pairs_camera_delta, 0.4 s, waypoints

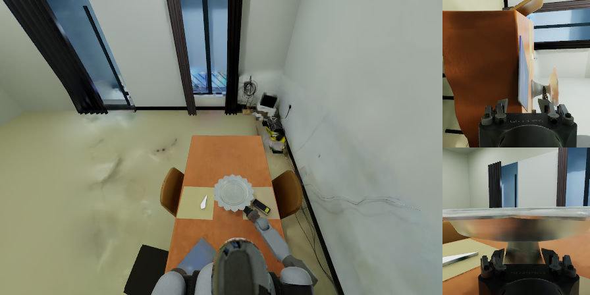R 96 384 1319, -62 -52 58, 78 -45 43, 67. L -203 848 972, 29 -57 77, 4 -79 -61, 57. Camera 1300, -1 -70 -72

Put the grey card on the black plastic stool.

R: position x=-3 y=+0 z=+0 rotation rx=+0.3 ry=-0.3 rz=+0.0 grip=+35 | L: position x=-3 y=+6 z=+4 rotation rx=-0.2 ry=-0.6 rz=-0.7 grip=-1
